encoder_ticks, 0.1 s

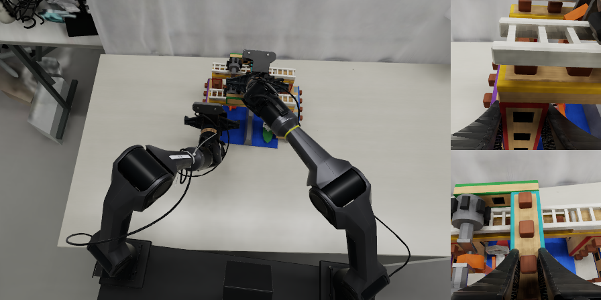R joints 40 126 -116 -34 52 53, 501 -7 221, 71 1 -70, 1 -100 0, 15. L joints -37 120 -57 -56 -43 29, 460 109 110, 91 3 -41, 3 -100 0, 31. Camera -38 35 950, 39 3 -92, 11 -99 2
2509,3487,731,1657,2641,2656,15,1622,3408,1403,1413,1553,2373,31

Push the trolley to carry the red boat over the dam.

2508,3493,722,1654,2644,2655,15,1624,3409,1400,1418,1556,2381,0
